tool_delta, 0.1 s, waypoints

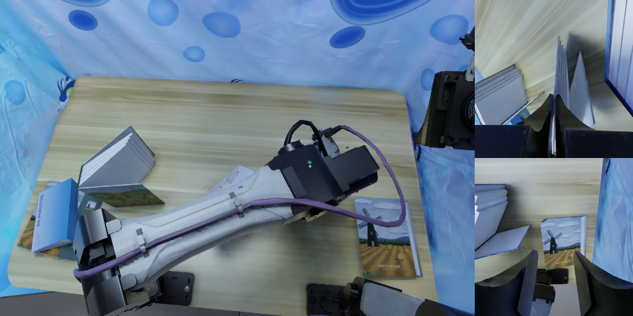R 296 416 195, 5 88 46, 99 -1 -10, 42. L 19 542 174, -16 81 56, 59 53 -61, 2. Camera 723, -4 93 37, 100 4 0

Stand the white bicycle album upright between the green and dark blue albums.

R500500500500499500501 L479475476513504494498
